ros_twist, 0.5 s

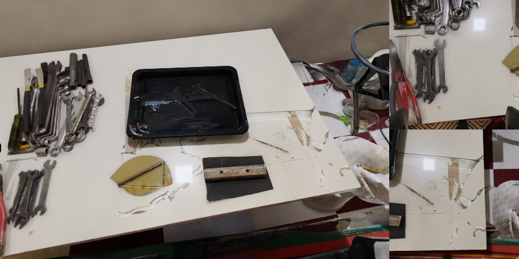R 272 -361 306, 48 0 -88, 0 -100 -1, 98. L 276 341 283, 44 -5 -90, -9 -100 1, 73. Camera 48 28 614, 52 -10 -85, -18 -98 1

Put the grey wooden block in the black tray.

right_twist: {linear: {x: 0.000, y: 0.000, z: 0.000}, angular: {x: 0.00, y: 0.00, z: 0.00}}
right_gripper: {position: 0.098}
left_twist: {linear: {x: 0.001, y: -0.118, z: -0.058}, angular: {x: -0.05, y: -0.06, z: -0.47}}
left_gripper: {position: 0.072}
